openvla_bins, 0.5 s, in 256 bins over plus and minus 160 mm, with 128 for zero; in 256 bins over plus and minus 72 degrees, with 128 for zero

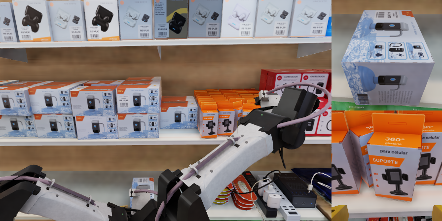R 271 48 635, 3 -4 100, 100 2 -3, 67. L -80 327 708, -6 0 100, 100 -1 6, 93. Camera 577, 0 -96 -26

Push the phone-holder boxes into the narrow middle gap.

138 154 152 134 134 130 180 128 128 128 128 128 128 255
